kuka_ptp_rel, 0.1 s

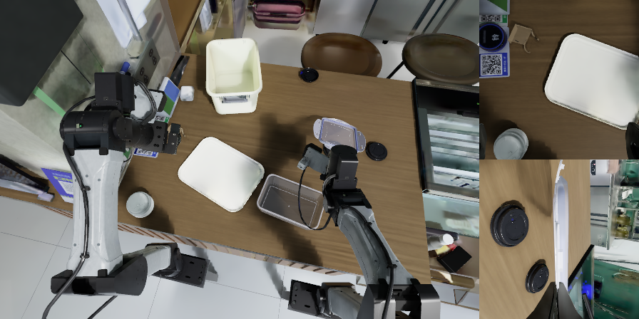R joints 12 78 44 1 17 -77, 399 -194 164, 84 -12 -53, 52 -11 85, 1. L joints 13 76 99 -84 5 11, 273 277 320, 49 1 -87, 1 -100 -1, 97. Camera -11 -10 873, 42 13 -90, 22 -98 -4

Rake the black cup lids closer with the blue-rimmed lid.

R: PTP_REL {A1 0.09, A2 1.39, A3 0.69, A4 1.12, A5 -0.10, A6 -0.26}
R: GRIP(0.0)
L: GRIP(97.6)
